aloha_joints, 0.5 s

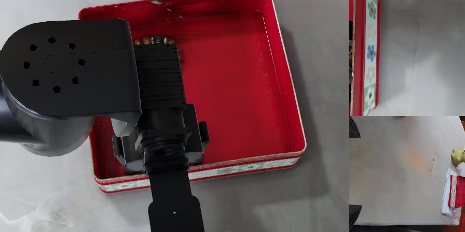R joints 8 -36 -47 -143 8 82 82, 376 -445 174, 77 28 -58, 36 -93 2, 94. L joints 83 148 75 -124 -5 11 -77, 314 21 24, 1 0 -100, -16 99 0, 46. Camera 145 3 718, 32 0 -95, 0 -100 0
[1.456, 2.577, 1.301, -2.162, -0.091, 0.187, -1.351, 0.48, 0.141, -0.624, -0.824, -2.497, 0.138, 1.435, 1.424, 1.00]

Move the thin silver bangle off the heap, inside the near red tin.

[1.418, 2.593, 1.355, -2.149, -0.020, 0.179, -1.395, 0.32, 0.141, -0.624, -0.824, -2.497, 0.138, 1.435, 1.424, 1.00]
